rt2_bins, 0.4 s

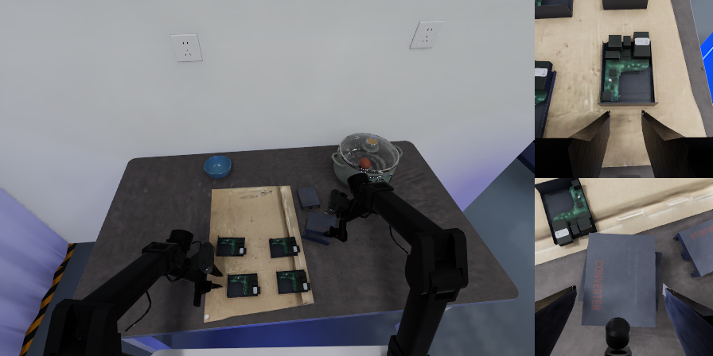R 412 -200 82, 17 48 -86, 95 -32 1, 90. L 250 168 49, 0 -58 -81, -100 1 0, 31. Camera -43 28 837, 67 -3 -74, -6 -100 -1

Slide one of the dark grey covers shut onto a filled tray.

0 128 130 123 128 129 128 114 128 128 128 127 127 128 171
